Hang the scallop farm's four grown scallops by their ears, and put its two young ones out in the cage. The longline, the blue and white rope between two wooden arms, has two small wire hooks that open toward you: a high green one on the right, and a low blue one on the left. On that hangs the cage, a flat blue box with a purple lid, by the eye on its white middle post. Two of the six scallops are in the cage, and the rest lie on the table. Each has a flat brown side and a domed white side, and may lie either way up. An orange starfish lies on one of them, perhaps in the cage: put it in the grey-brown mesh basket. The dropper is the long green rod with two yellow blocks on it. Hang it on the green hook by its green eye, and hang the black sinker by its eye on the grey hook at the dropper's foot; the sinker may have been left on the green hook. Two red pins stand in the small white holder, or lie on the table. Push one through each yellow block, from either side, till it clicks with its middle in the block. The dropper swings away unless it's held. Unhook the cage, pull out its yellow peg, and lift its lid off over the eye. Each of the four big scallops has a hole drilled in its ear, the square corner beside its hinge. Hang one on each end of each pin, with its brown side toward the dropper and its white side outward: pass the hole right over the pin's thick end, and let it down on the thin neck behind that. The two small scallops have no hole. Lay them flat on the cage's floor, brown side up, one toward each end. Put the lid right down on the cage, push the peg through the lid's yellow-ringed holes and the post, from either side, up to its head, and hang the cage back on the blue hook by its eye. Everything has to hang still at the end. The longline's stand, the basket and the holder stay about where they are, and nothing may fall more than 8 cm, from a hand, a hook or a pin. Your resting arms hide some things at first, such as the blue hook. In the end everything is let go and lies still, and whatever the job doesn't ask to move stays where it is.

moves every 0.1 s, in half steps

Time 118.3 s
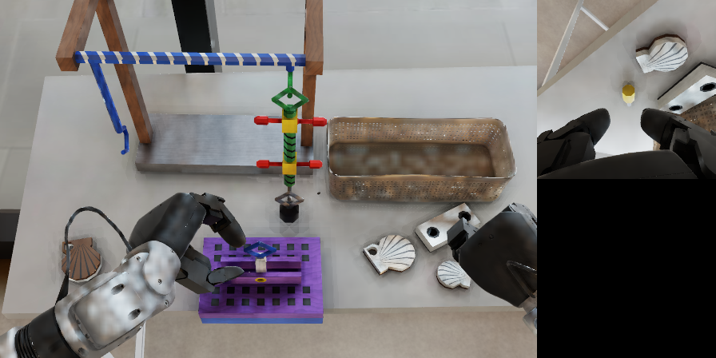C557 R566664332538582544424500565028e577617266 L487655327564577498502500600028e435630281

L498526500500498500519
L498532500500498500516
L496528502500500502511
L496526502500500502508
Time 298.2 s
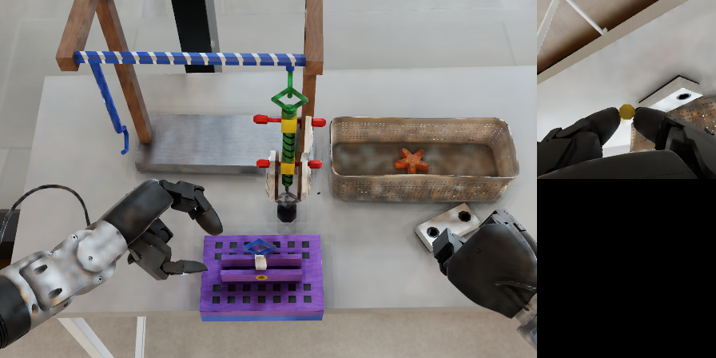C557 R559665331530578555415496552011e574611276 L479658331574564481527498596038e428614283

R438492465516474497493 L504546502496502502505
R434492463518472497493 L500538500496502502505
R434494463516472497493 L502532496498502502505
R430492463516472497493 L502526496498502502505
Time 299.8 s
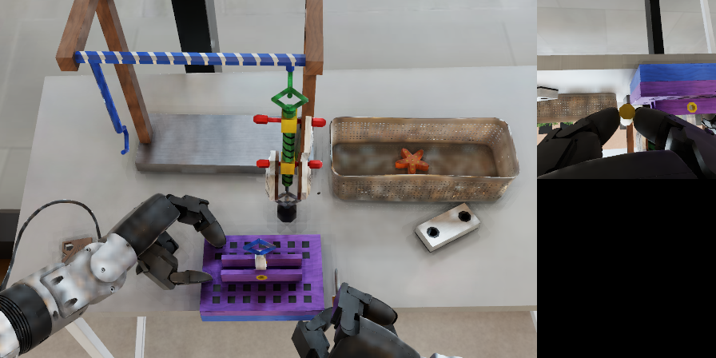C557 R515662314490551585401495491011e565623282 L479666331574565481526499597038e431619284

R437494487514474499493 L502504496498502500505
R435494485514474499493 L500504496498502500505
R462494492510482500493 L500504496498500500505
R468494492508484500493 L500504498498500502505
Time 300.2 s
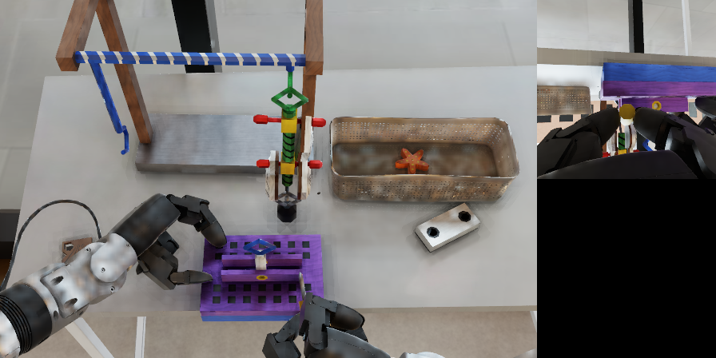C557 R507662313480545587402497479011e561625284 L479666331574564480526499596038e431619284

R468494492508486500493 L500504498498500502505
R463494490508484500493 L500504498498500500505
R470494491506488500493 L500502498498500500505
R476494493506488500493 L500502498498500500505
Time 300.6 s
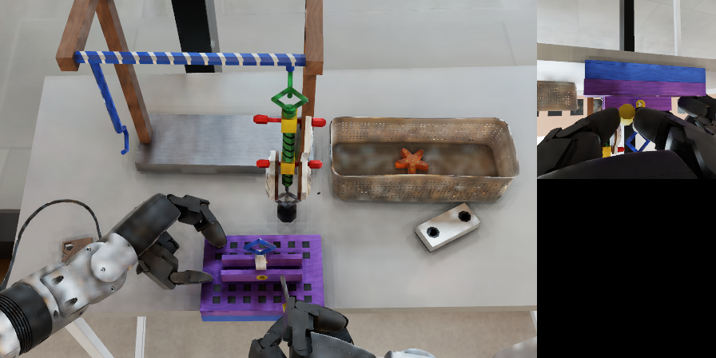C557 R502662312475543587404499473011e559626286 L479666331574565480526499596038e431619284

R478494493506490502493 L500504498498500500505
R478494493506490502493 L500502498498500500505
R476494491504488502493 L500502498498500500505
R480494493504490502493 L500504498498500500505
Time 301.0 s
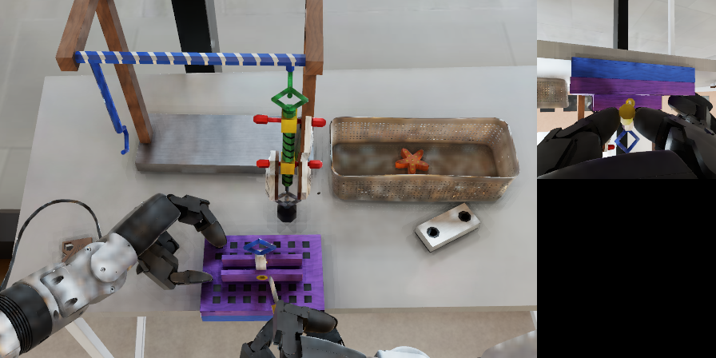C557 R499661312472540587405500469011e557626286 L479666331574565480527499596038e431619284

R486494495502492502493 L500502498498500500505
R490494497 L500504498498500500505
R492496494 L500504498498500500505
R494496496 L500502498498500500505
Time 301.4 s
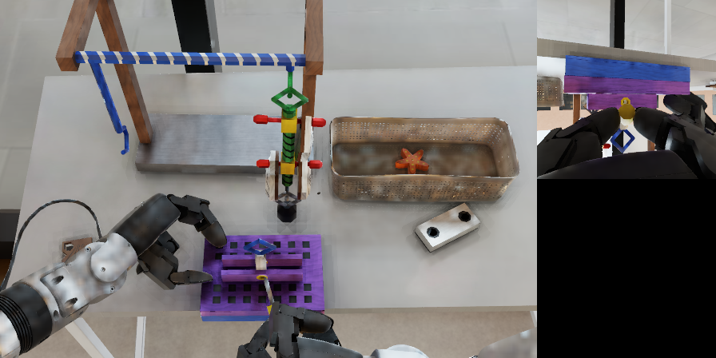C557 R498661312470540587406500467011e556626287 L479666331574564480527499596038e431619284

R494496496 L500502498498500500505
R494496496 L500504498498500500505
R494496496 L500502498500500500505
R496496496 L500502498500500500505
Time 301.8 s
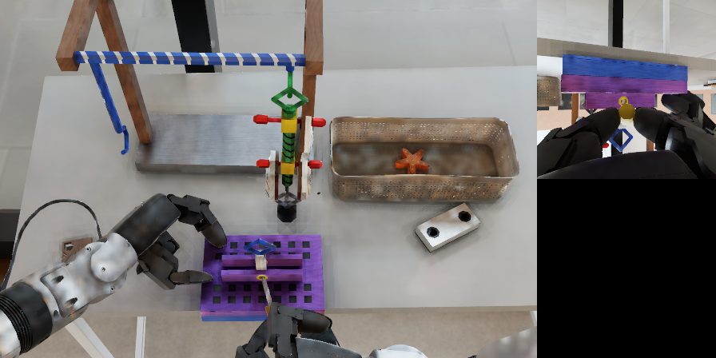C557 R497661311469539587406499466011e556626287 L479666331574564480527499596038e431619284

L500504498498500502505
L500504498498500500505
L500504498498500500505
L500502498498500500505
L500504498498498500505
R496502498490510497509 L500504498498500500505
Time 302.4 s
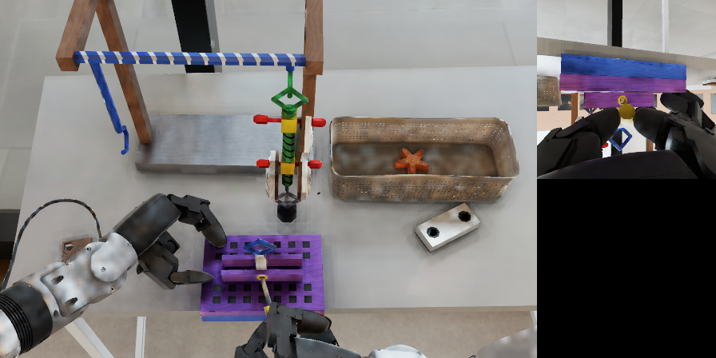C557 R497661311470540587405499467011e556626287 L479666331574564480527499596038e431619284

R492506496478518495500 L500502498500500500505
R488508493470524493500 L500502498498500500505
R490510493468524494500 L500504498498500500505
R490510495466526494500 L500504498498498500505
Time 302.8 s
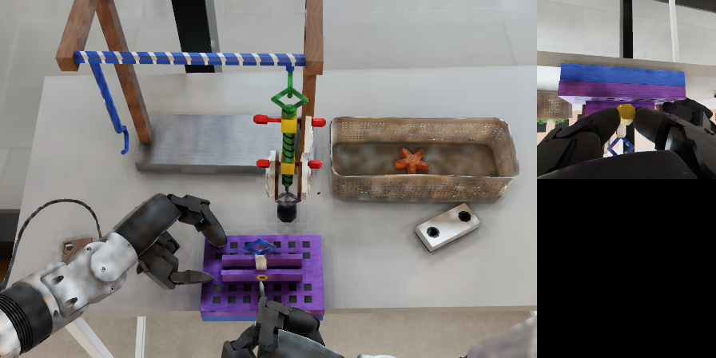C557 R496662311481552583402498478011e555625288 L479666331574564480527499596038e431619284

R490510497466526496500 L500504498498498500505
R490508498470524495500 L500502498498500500505
R492506502474522495500 L500502498498500500505
R494504508482516497500 L500502498498500500505
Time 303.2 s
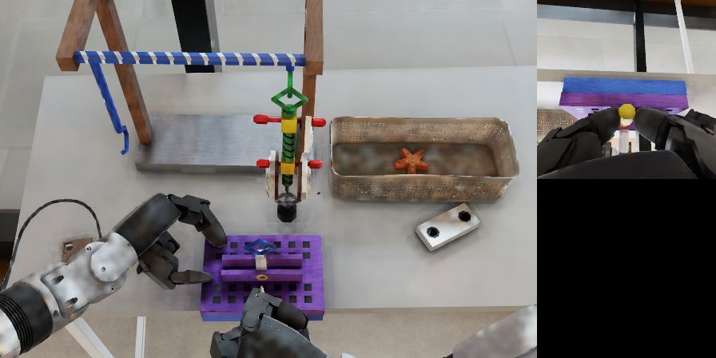C557 R494663310494567574400499493011e553625290 L479666331574564480527499596038e431619284

R497502512488510499500 L500502498500500500505
R499502518494506500500 L500504498498500500505
R499500520 L500502498498500500505
R499500520 L498504498498498500505
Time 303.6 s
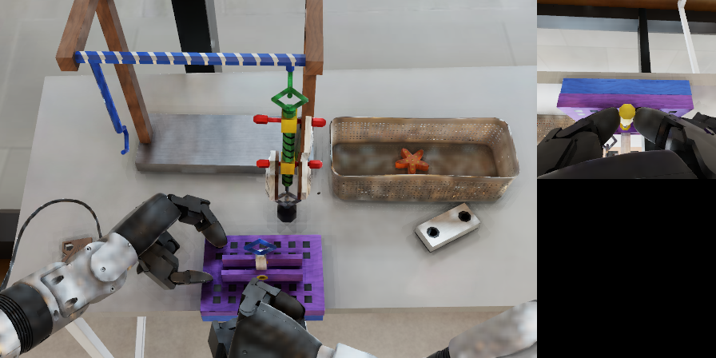C557 R494664313498571571400499498011e552624290 L479666331574564480527499596038e431619284

R499498520 L500504498498498500505
R499498516 L500502498500500500505
R499498516 L500502498498500500505
R501498518 L500502498498500500505
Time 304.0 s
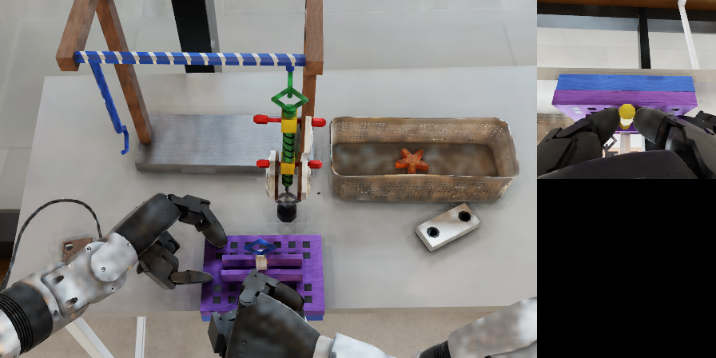C557 R494664315498571570400499498011e552624291 L479666331574564480527499596038e431619284

R501498516 L498504498498498500505
R501498512 L500502498498498500505
R500498508 L500502498500500500505
R500498506 L500502498498500500505
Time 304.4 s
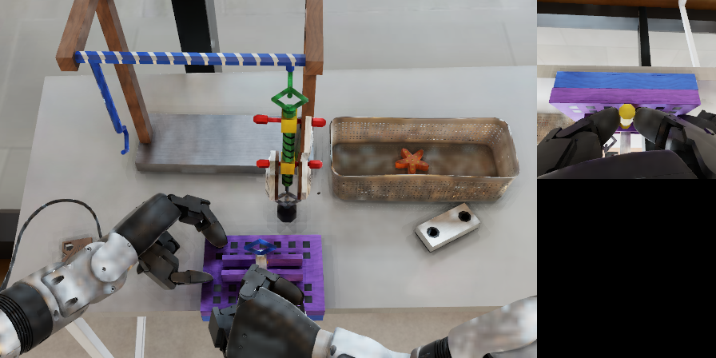C557 R494664317498571570400499498011e551623291 L479666331574564480527499596038e431619284

R500498504 L500502498498500500505
R500496504 L498504498498500500505
L500502498498500500505
L500504498498500500505
L498504498498498500505
L498502498500498500505
L500502498498500500505
L500502498498500500505
L498504498498498500505
L498502498498500500505
R500500508 L500502498498500500505
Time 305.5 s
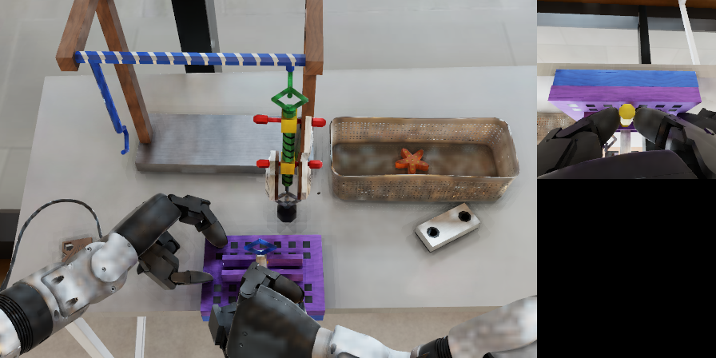C557 R494663317498571571400499498011e552623291 L479666331574564480527499596038e431619284

R501500514 L498504498498500500505
R501500520 L498504498498500500505
R501500520 L498504498498498500505
R501500516 L498504498498498502505
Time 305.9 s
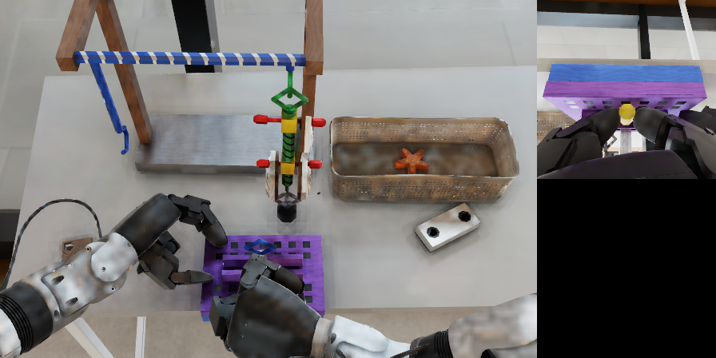C557 R494663320498571570400499498011e551623291 L479666331574564480527499596038e431619284

R501500514 L498502498498498502505
R501500516 L498502498498498500505
R501500514 L498502498498500500505
R500500510 L498502498500500500505
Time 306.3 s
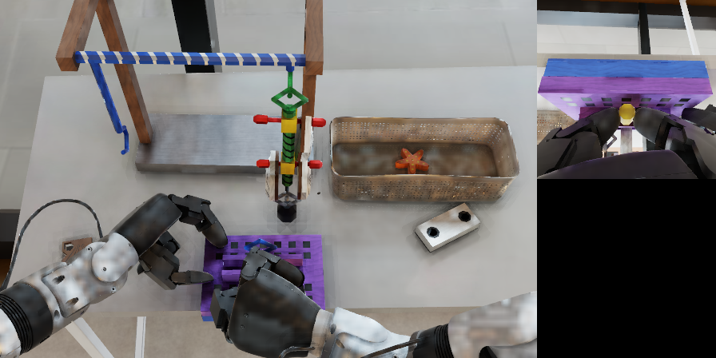C557 R494663322498571570400499498011e551622291 L479666331574565480527499596038e431619284

R500500506 L498504498498500500505
R500500504 L498504498498500500505
R500498504 L498504498498500500505
R500498504 L498504498498498500505
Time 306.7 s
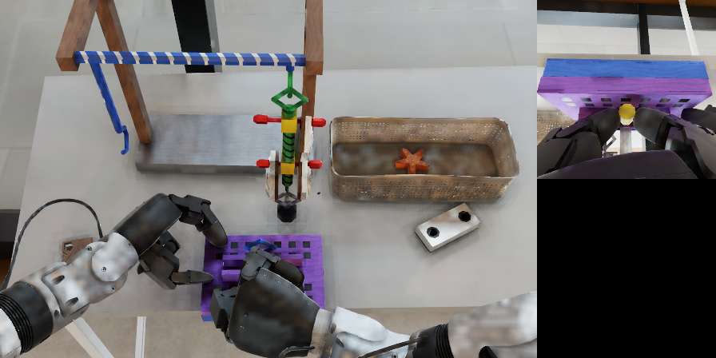C557 R494664322497571570400499498011e551622292 L479666331574564480527499596038e431619284

R500498504 L498504498498498500505
R500498504 L498504498498498500505
R500498504 L498502498500498500505
L498502498500498500505
L498504498498500500505
L498504498498500500505
L496504498498500500505
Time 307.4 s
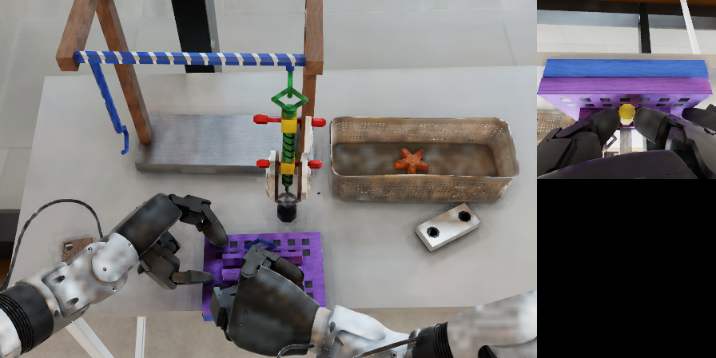C557 R494663322498571570400499498011e551622292 L479666331574564480527499596038e431619284

L496504498498498502505
L498504498498500502505
R500500500500500500526 L498504498498500500505
R500500500500500500526 L498502498498500500505
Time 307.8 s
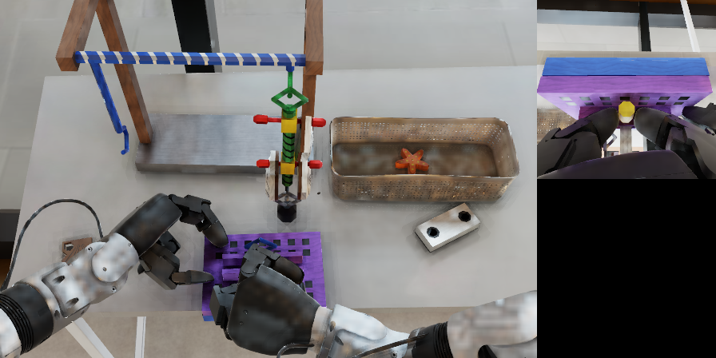C557 R494663323498570571400499499016e551622292 L479666331574564480527499596038e431619284

R500502498500500500520 L498502498498500500505
R500506494498498498513 L498502498498498502505
R500506494498498498509 L498502498498498502505
R500506494498498498507 L498502498500500500505
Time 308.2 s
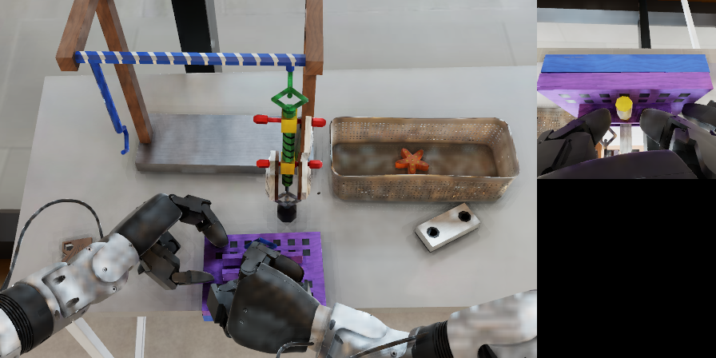C557 R494663323498570571400499498026e551622292 L479666331574565480527499596038e431619284

R500504496498500498506 L498502498498500500505
R500504498500500500506 L496502498500500500505
R500502498500500500505 L496504498498500500505
R501486484500498500505 L494486500500502502505
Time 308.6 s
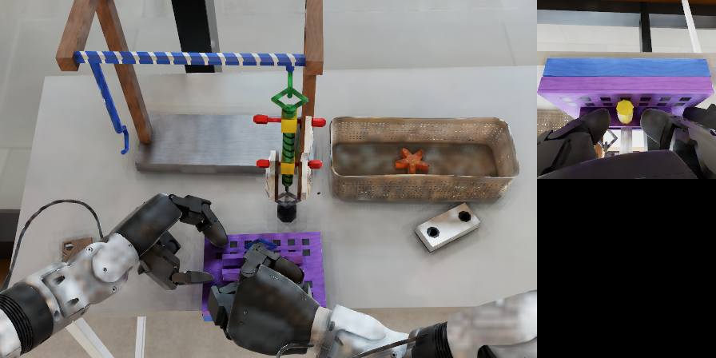C557 R494663322499571570400499499027e552622292 L479665331574564480527499596038e431619284

R505468470500498500505 L492468500502502506505
R520454463500500500505 L484462503511504511505
R536448462500500502505 L477458511519506515505
R552450467500498502505 L475464515525510519505
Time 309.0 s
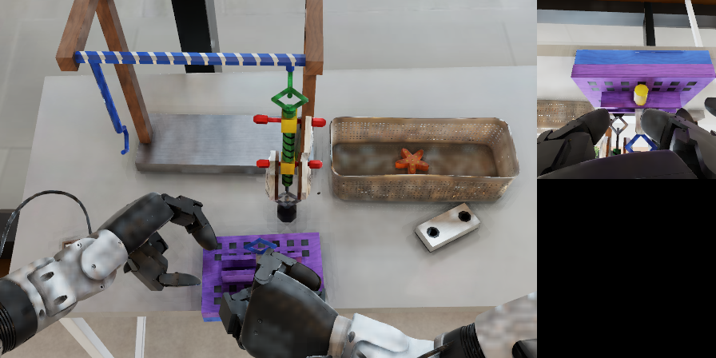C557 R500656317500571571400500500028e557616291 L475663329566571478530501595039e428615283

R561454475500498502505 L469474518527512523505
R553462479 L473480515525512521505
R555464479 L473480517525510519505
R559466479498494502500 L473480517525510519505
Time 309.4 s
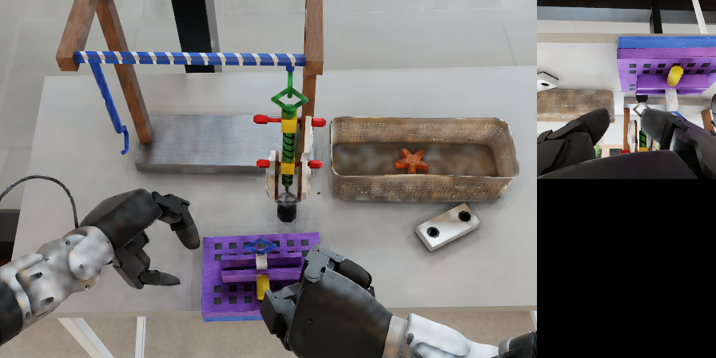C557 R511649315500570572400500500028e567607285 L469663330554582480537498593039e427612282

R563468483 L473480517527512519505
R563472483 L471478519527512521505
R563470481e542456424 L471478519527512521505
R563474481494498500500e536462420 L473480517527512521505
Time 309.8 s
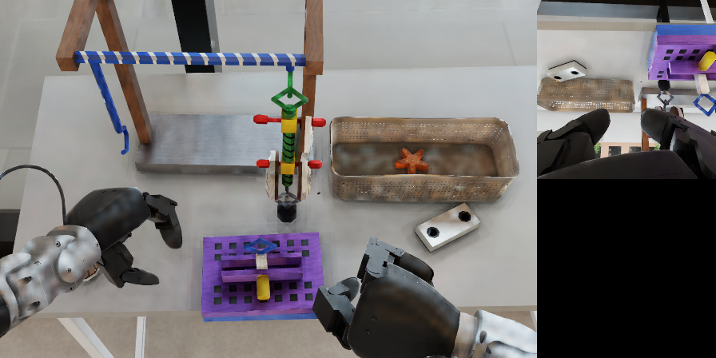C557 R524642313500569572400500500028e576598273 L463664330540591485543495590039e426610281

R561472483 L473480517527512519505
R561468483496496502500 L473480517527512521505
R563472485 L473478517525512519505
R567476485492498502500 L473480517525512521505
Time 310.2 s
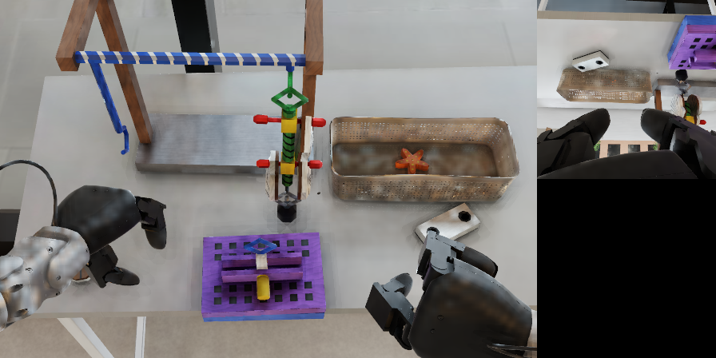C557 R535635311499569573400500498028e579592258 L458664331526596492550494586039e425608280

R569476485492498500500 L471480517525512521505
R569474487494500502500 L473480517525512521505
R542486492494500502500 L467482518527514523505
R518496497494500502500 L461482518529516529505
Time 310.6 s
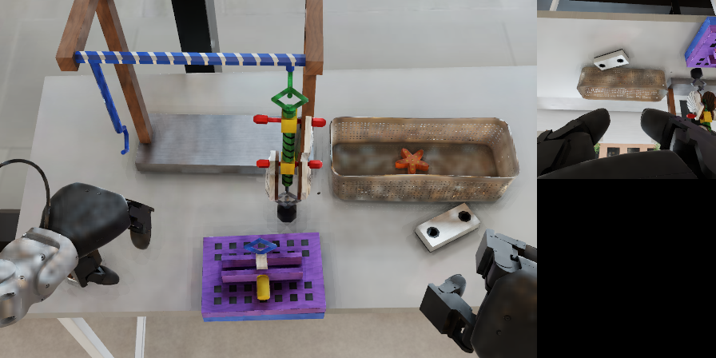C557 R545631309498570571400501497028e579591249 L452665331511599501557493582039e424607279

L455482518532518532505
L455484518532518532505
L455484518532518532500
L453484516532518532500
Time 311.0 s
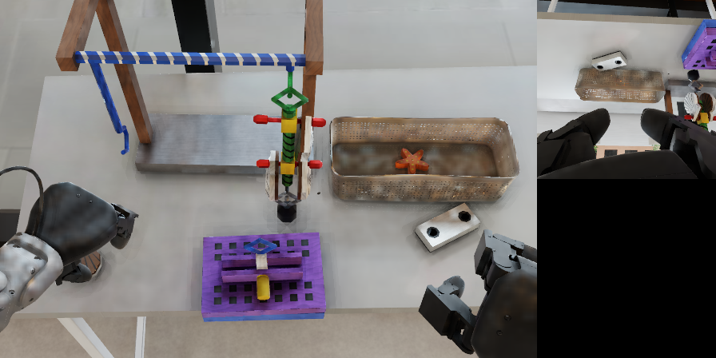C557 R545631309497571571400500496028e579591249 L444665333491599515567495574039e423606277

L469484514523512521500
L473486513521512519500
L473486513521510519500
L467488512521510521500
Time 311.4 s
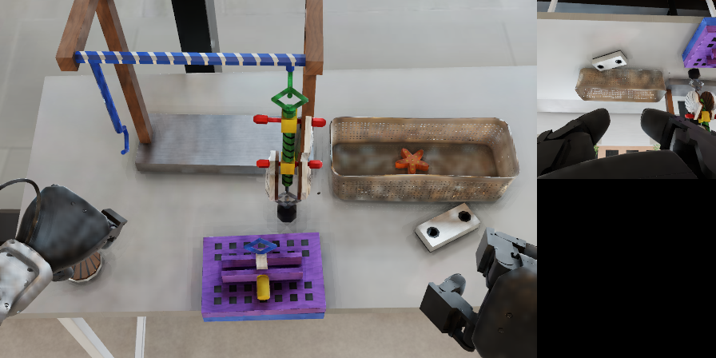C557 R545631309497571570400499497028e579591249 L439665333479595525572497569039e423605276

L477486511517506513500
L483486511514506509500
L483486511512506509500
L479486511513506511500
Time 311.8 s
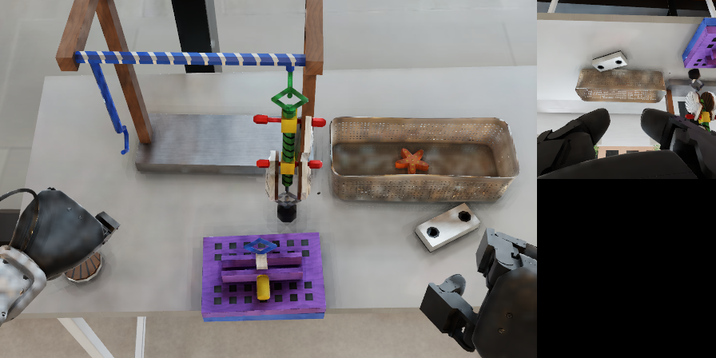C557 R545631309497571570400499497028e579591249 L436665334473591531575499567039e423606276

L479486511515506511500
L479486511515506511500
L480486509512506509500
L486486509510504505500
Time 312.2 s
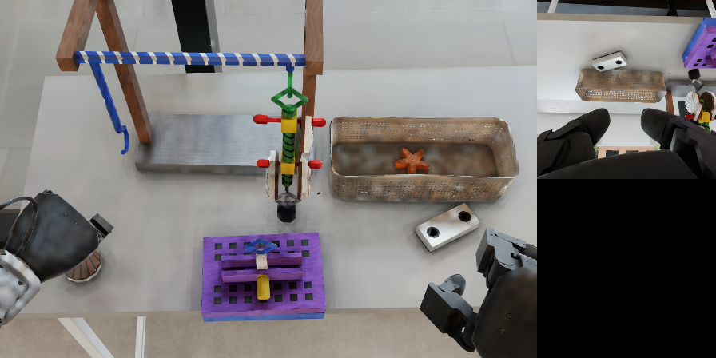C557 R545631309497571570400499497028e579591249 L433665334469588536577501564039e423606276

L490486508506502502500
L494486508
L496486508
L498486508
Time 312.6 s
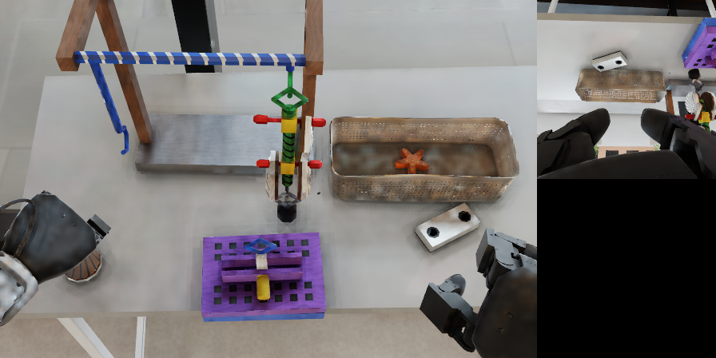C557 R545631309497571570400499497028e579591249 L432665334468587536577502564039e422606275

L498486508
L500486508
L500490508
L500494506
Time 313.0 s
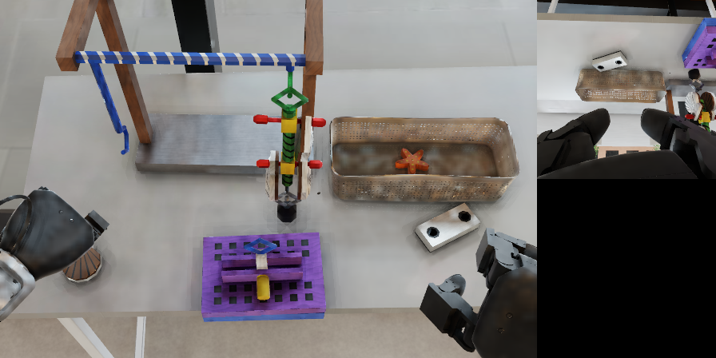C557 R545631309497571570400499497028e579591249 L432664335468587538577501564039e422605275

L498496502
hold
hold
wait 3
L512516499502500500526
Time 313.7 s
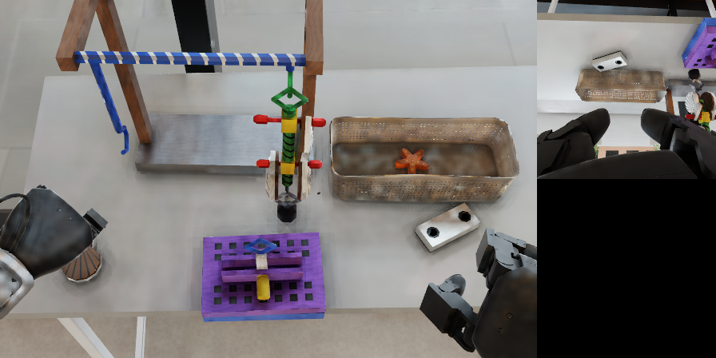C557 R545631309497571570400499497028e579591249 L432664335468587538577500564041e422606275

L522526499502500500526
L524530499500500502522
L516528497500500502514
L512530495498500502510
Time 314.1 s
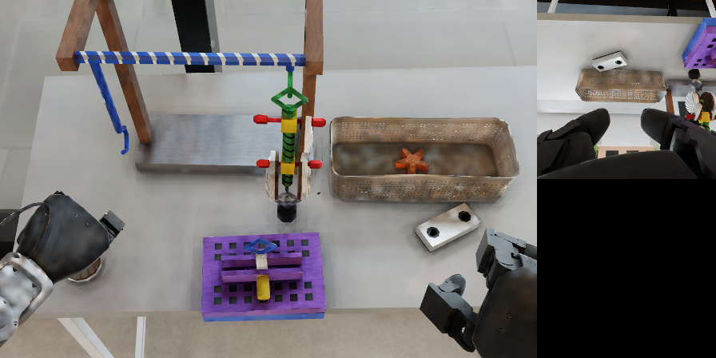C557 R545631309497571570400499497028e579591249 L436668335469587539577499564057e423608277

L506528496498500502508
L504524498500500502507
L498522496500500504506
L498522496498500502506
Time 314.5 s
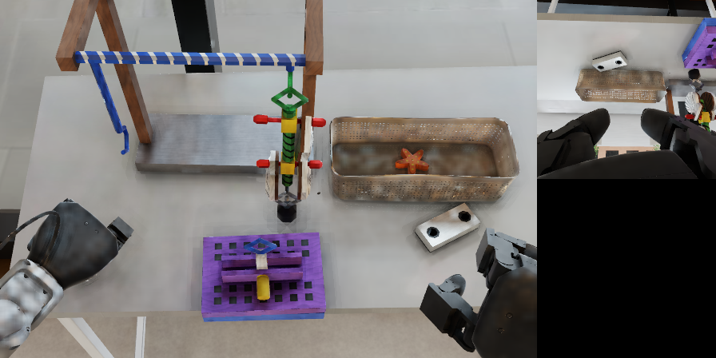C557 R545631309497571570400499497028e579591249 L437671335469586539577499564059e424611278

L496522496498500502505
L498520496498500502505
L498516494498500502505
L498510496498500502505
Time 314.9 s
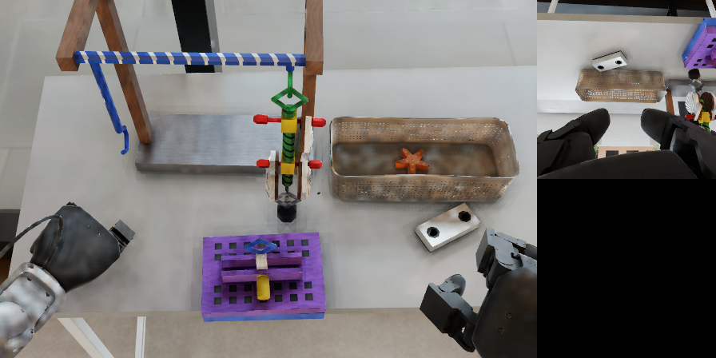C557 R545631309497571570400499497028e579591249 L437673335469586539577499563059e425612279

L498508496498500502505
L500508496498500502505
L500506496498500500505
L498506496498500500505
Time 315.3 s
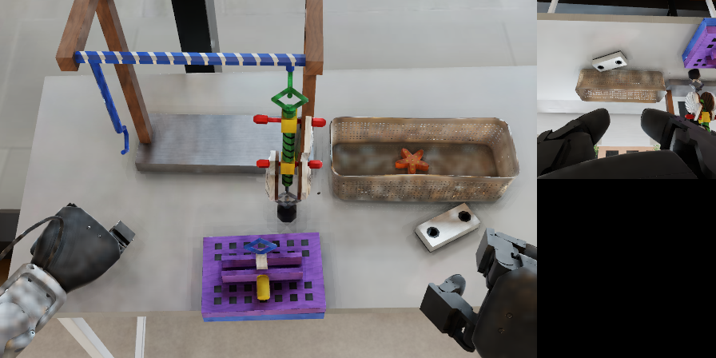C557 R545631309497571570400499497028e579591249 L437673335468586539577499564059e425613279

L498504496498500500505
L500502498500500500505
L502502498500500500505
L502500498500500500460
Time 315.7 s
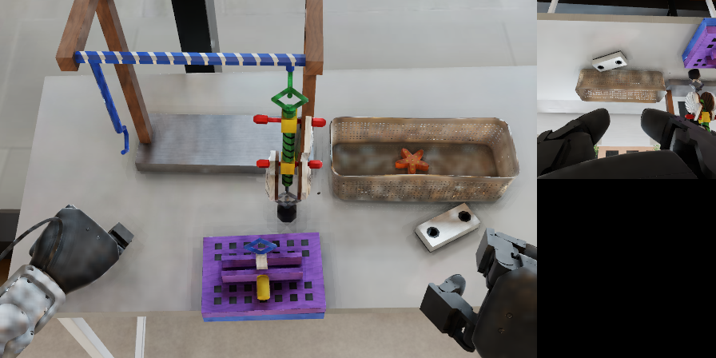C557 R545631309497571570400499497028e579591249 L437674335468586539577500564056e425613279

L500500500500500500460
L500500500500500500460
L500500500498500500460
L502502498498500500460
